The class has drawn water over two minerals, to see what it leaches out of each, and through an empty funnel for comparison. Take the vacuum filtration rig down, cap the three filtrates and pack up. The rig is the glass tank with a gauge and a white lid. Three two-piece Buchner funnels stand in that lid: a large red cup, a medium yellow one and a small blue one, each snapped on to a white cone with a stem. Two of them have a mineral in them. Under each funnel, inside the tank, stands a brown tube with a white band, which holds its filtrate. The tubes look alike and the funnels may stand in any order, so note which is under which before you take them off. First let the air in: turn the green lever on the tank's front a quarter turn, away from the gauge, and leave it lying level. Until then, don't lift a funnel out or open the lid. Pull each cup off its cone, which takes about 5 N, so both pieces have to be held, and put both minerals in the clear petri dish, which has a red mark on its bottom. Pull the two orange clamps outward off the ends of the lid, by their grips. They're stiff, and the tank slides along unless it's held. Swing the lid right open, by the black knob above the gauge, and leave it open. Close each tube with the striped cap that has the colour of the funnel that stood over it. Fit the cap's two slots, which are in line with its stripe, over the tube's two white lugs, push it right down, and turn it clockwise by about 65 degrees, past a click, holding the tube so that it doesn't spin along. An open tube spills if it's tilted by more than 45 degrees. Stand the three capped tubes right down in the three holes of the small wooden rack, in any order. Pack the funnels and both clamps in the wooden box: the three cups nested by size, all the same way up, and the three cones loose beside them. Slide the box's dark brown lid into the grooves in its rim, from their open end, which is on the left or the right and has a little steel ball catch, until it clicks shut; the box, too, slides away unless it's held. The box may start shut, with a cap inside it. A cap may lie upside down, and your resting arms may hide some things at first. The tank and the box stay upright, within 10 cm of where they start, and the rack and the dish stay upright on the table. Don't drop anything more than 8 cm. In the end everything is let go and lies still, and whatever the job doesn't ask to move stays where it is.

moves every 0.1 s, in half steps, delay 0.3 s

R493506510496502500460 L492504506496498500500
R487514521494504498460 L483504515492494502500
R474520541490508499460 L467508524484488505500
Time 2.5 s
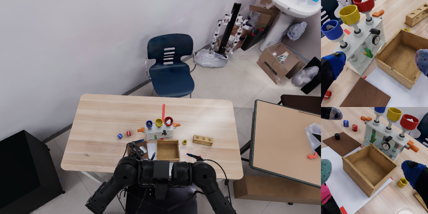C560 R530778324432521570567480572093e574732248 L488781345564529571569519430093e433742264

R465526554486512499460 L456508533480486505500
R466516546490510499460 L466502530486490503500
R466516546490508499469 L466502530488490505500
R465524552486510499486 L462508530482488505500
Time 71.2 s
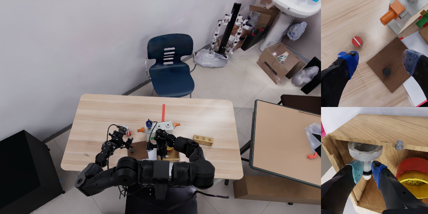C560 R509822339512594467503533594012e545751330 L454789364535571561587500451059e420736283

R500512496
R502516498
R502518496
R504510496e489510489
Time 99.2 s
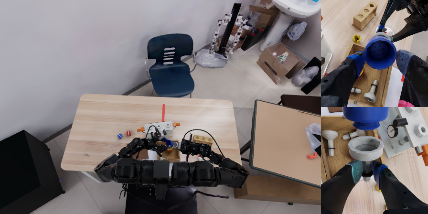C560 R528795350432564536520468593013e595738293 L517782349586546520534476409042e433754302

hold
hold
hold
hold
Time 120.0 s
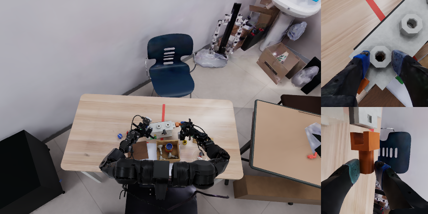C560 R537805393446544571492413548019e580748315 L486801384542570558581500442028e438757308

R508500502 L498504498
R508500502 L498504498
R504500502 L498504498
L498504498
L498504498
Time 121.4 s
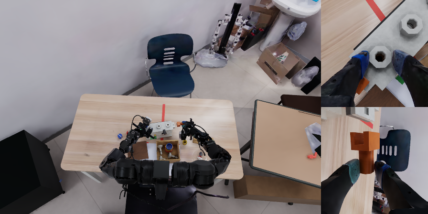C560 R540803393447544572492413548019e582747313 L486801384542570558581499442036e438757307

R482486431466514502490 L491486488
R478486435464514502490 L487470481500504504500
R482486437466516500490 L483456479504504504500
R480488437466516500490 L483458481512508507496
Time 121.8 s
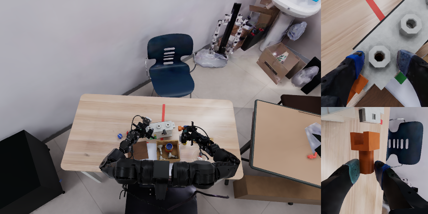C560 R540800382454556569497422562019e590742307 L486801383542570558582499442043e437756307

R478490437464516502490 L489462487519514511500
R469498446466516500490e492516492 L493474490523518519500
R461506452466516500490e480530501 L492482494527522523500
R447512455464516504490 L496488492527522523500
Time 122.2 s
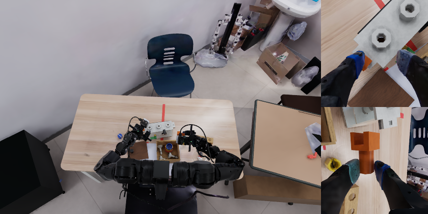C560 R538798370462573557507440580019e592739304 L481798378538572557581504441042e432753303

R448516459464516502490 L493492490525522525500
R446516463464516500490 L495490490525522523500
R446512467466516500490 L494490492525522523500
R448514469466518500490 L494490492525522523500
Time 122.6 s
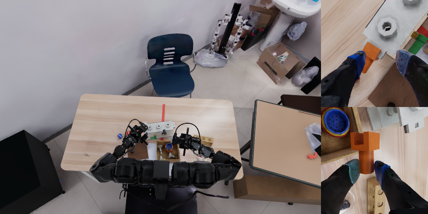C560 R532800360470586541518463591019e589744305 L476797376532569565571527435040e428750300

R452518467466520498490 L495492490525522523500
R452518467466518498490 L495492490525522523500
R452518465464518500490 L497492488523524523500
R456522466466518500490 L495492490523524525500
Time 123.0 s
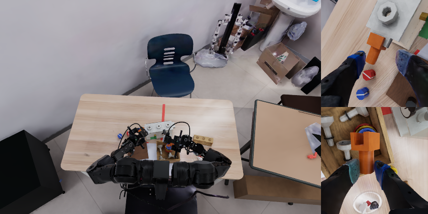C560 R521802353474594521529486595019e580751310 L472798374528564571556550434040e425747298

R458526470470516498490 L493494490523522525500
R473540479478512497490e473504520 L493496490523520523500
R483548487486506499490e485498517 L495498490519520521500
R500538494494504496490 L502498494513516513500
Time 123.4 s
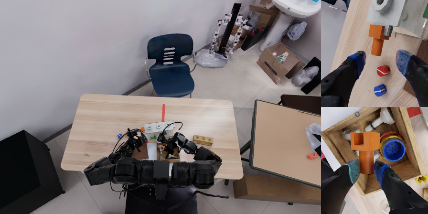C560 R512806346475597502541509591019e571756314 L468798372526557578537569437040e423744296

R498530496 L504494496511512509500
R496528496 L504492498511512509500
R500530494 L504494498510512507500
R500526492 L506494500508510506500
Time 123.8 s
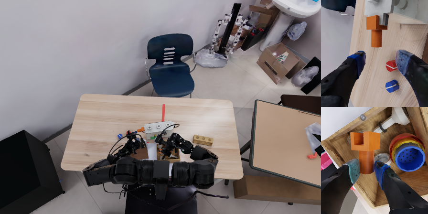C560 R510813344476597494545516588019e567756316 L466799371525552581521579443040e422742295

R498522492 L508494500506508506500
R498518492 L508490502506508504500
R498518492 L508490502506508504500
R498518494 L506492500506508504500
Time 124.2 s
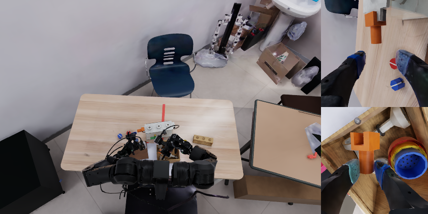C560 R509817345476597495546516587019e566757316 L464799370526549583514583446040e422742294

R498520492 L508492500506508504500
R498514492 L508494502504508502500
R497508490 L512492503502506500500
R498504492 L512490503
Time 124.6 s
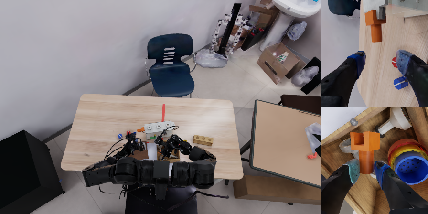C560 R509820345476597495546516587019e565757316 L463799369526548584510585449040e422741294

R498504492 L514490503502506498500
R498504492 L512490503502506498500
R498504492 L510492503
R498504494 L508492504
L506494502
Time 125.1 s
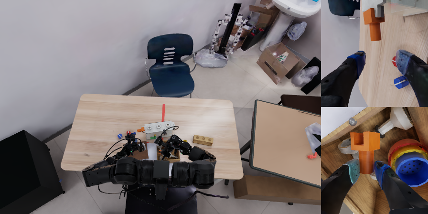C560 R509821345476597494546516587019e565757316 L463800369526547584509586449040e422741294

hold
hold
hold
R500500500500500500514 L502502506
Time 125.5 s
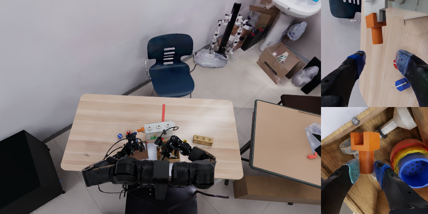C560 R509821344476597494545516588019e565758316 L464799369528547584509586449040e421741294

R500500500500500500510 L503506512
R500500500500500500506 L503508516
L505512518
R500488500 L505510516
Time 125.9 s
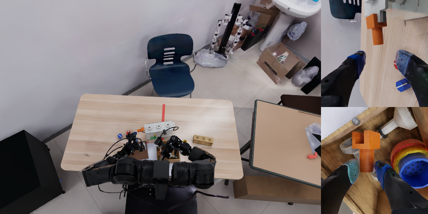C560 R509821344476597494545516588025e565758316 L465799370528547584508586449040e422741295

R500478500 L505510514
R500454504 L502506508
R502436508502504500500 L502504502
R501432526510512503500 L500504498
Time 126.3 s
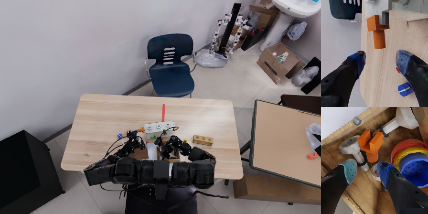C560 R509821343476597494545517588028e565758316 L465800373528547584508586450040e423744296

R502440532514518507500 L500504498
R510454539518526507500e528482504 L500504498
R511462545520532507500e528484502 L500504498
R511466549522532507500
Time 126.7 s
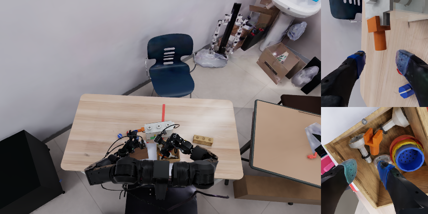C560 R509810345475597497549515586028e568756316 L466800374528547584508586450040e424744296

R507466548525532509500
R509466548525534509500
R508470542521534509500
R509472546521534509500
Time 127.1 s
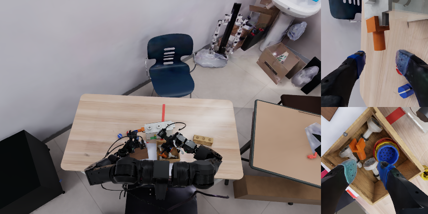C560 R511803354472595517566506575028e572754316 L466800374528547584508586449040e424744296

R511476547523534509500
R511482549523534509516
R511488549521534511516
R509490548521532511510
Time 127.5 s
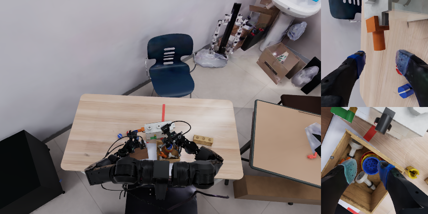C560 R513798364474589538582500557028e573755314 L466801374528547584508586449040e424744296

R512496543516530507500
R508498532512522505500e471522482
R510496528510518503500e469524478
R507500520506518506500
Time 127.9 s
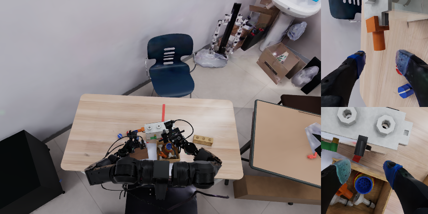C560 R514795374478580556593498538044e570757311 L466801374528547584508586449040e424744296

R507498520506516504500
R507498518506512504500
R507498516506512504500e473514483
R507498516506512502500e469518480
